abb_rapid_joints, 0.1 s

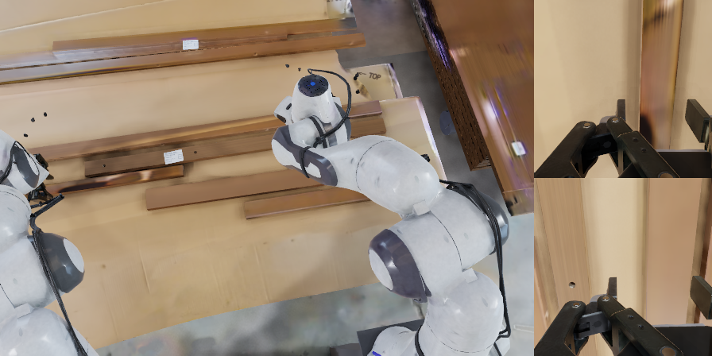R joints 21 23 -6 -112 3 134 -76, 587 -177 112, -3 -1 -100, -100 4 3, 69. L joints 18 41 6 -94 -4 135 114, 639 592 48, -1 2 -100, 100 -2 -1, 58. Camera 97 19 1260, 35 -6 -93, -18 -98 0
T_ROB_R: MoveAbsJ [20.5,23.4,-6.1,-112.3,3.3,133.7,-76.2], vmax, fine, tool0;
T_ROB_R: g_MoveTo 68.9;
T_ROB_L: MoveAbsJ [17.6,41.3,5.5,-93.6,-3.8,135.0,114.2], vmax, fine, tool0;
T_ROB_L: g_MoveTo 57.7;

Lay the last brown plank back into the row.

T_ROB_R: MoveAbsJ [18.1,17.8,-6.8,-118.8,3.4,136.0,-80.6], vmax, fine, tool0;
T_ROB_R: g_MoveTo 75.3;
T_ROB_L: MoveAbsJ [18.1,41.9,5.0,-92.9,-4.9,134.9,114.8], vmax, fine, tool0;
T_ROB_L: g_MoveTo 57.9;
